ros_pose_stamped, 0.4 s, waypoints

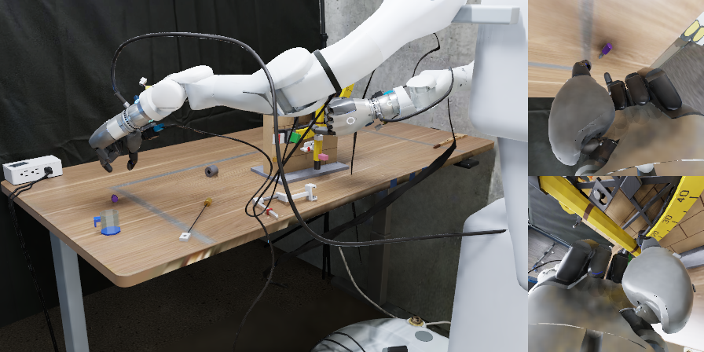R 425 54 171, 99 -15 8, -15 -99 0, 19, tips -78 -148 222, -76 -176 223, -38 -138 130, -17 -140 127, 0 -149 119. L 660 531 86, 10 -14 -98, 57 82 -6, 35, tips -57 148 219, -57 194 221, -22 149 125, -2 151 121, 15 158 110. Camera -520 1135 496, 69 -64 -32, -68 -73 0
right_pose: {position: {x: 0.4248, y: 0.0541, z: 0.1707}, orientation: {x: 0.675, y: -0.051, z: 0.734, w: 0.054}}
right_gripper: {position: 0.0194}
right_thumb: {thumb_x: -0.0784, thumb_y: -0.1483, thumb_z: 0.2217}
right_index: {index_x: -0.0760, index_y: -0.1760, index_z: 0.2228}
right_middle: {middle_x: -0.0384, middle_y: -0.1375, middle_z: 0.1298}
right_ring: {ring_x: -0.0169, ring_y: -0.1397, ring_z: 0.1273}
right_little: {little_x: 0.0000, little_y: -0.1490, little_z: 0.1185}
left_pose: {position: {x: 0.6598, y: 0.5307, z: 0.0865}, orientation: {x: 0.298, y: 0.950, z: -0.054, w: 0.068}}
left_gripper: {position: 0.0352}
left_thumb: {thumb_x: -0.0574, thumb_y: 0.1479, thumb_z: 0.2194}
left_index: {index_x: -0.0575, index_y: 0.1936, index_z: 0.2205}
left_middle: {middle_x: -0.0222, middle_y: 0.1487, middle_z: 0.1252}
left_ring: {ring_x: -0.0018, ring_y: 0.1509, ring_z: 0.1215}
left_little: {little_x: 0.0149, little_y: 0.1583, little_z: 0.1105}

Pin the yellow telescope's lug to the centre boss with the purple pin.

right_pose: {position: {x: 0.4245, y: 0.0544, z: 0.1704}, orientation: {x: 0.675, y: -0.051, z: 0.734, w: 0.054}}
right_gripper: {position: 0.0000}
right_thumb: {thumb_x: -0.0786, thumb_y: -0.1481, thumb_z: 0.2217}
right_index: {index_x: -0.0760, index_y: -0.1761, index_z: 0.2229}
left_pose: {position: {x: 0.6706, y: 0.5438, z: 0.0653}, orientation: {x: 0.275, y: 0.959, z: -0.034, w: 0.065}}
left_gripper: {position: 0.0343}
left_thumb: {thumb_x: -0.0577, thumb_y: 0.1473, thumb_z: 0.2195}
left_index: {index_x: -0.0574, index_y: 0.1934, index_z: 0.2205}
left_little: {little_x: 0.0149, little_y: 0.1584, little_z: 0.1104}
